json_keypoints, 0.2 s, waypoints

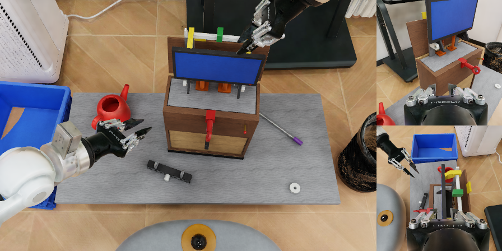R 526 -80 680, 5 48 -87, 99 -12 -1, 27. L 430 131 503, 59 -60 -54, -71 -71 1, 27. Camera 84 27 1233, 43 0 -90, 0 -100 0
{"right": {"points": [519.7, -138.1, 784.9, 502.3, -77.2, 680.3, 549.3, -82.9, 679.8]}, "left": {"points": [359.2, 202.9, 567.7, 413.6, 114.1, 503.6, 447.1, 147.5, 503.3]}}

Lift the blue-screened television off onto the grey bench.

{"right": {"points": [523.4, -132.9, 782.6, 505.7, -70.9, 678.6, 553.9, -76.4, 678.4]}, "left": {"points": [360.2, 203.5, 572.8, 414.1, 113.9, 509.2, 448.6, 147.8, 509.1]}}
